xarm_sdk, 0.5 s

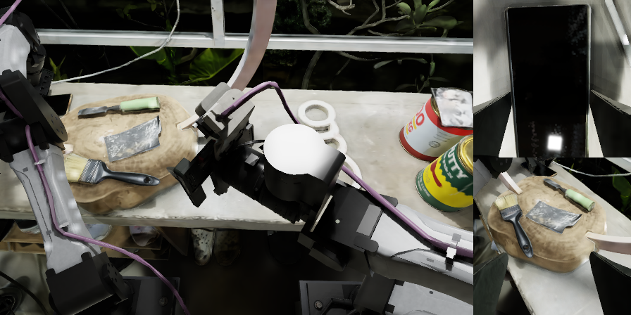R 208 81 221, 56 82 -11, 83 -56 0, 86. L 465 559 19, -8 63 -78, 99 11 -2, 81. Camera -9 0 586, 49 2 -87, 2 -100 -1
right.set_servo_cartesian([208.2, 80.8, 221.3, -178.1, -83.8, 54.0])
right.set_gripper_position(844)
left.set_servo_cartesian([464.6, 559.5, 19.1, -178.6, -39.1, 95.4])
left.set_gripper_position(792)

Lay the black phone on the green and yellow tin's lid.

right.set_servo_cartesian([209.3, 82.4, 213.3, -178.5, -85.2, 54.4])
right.set_gripper_position(850)
left.set_servo_cartesian([467.2, 560.2, 43.0, -181.3, -39.9, 96.6])
left.set_gripper_position(389)
